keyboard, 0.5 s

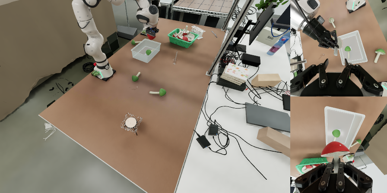R 64 576 1269, 3 77 64, -90 -25 35, 18. L 87 477 1340, -1 94 -35, -68 24 69, 65. Camera 874, -2 80 59, 100 2 0

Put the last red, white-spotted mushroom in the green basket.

R> x18
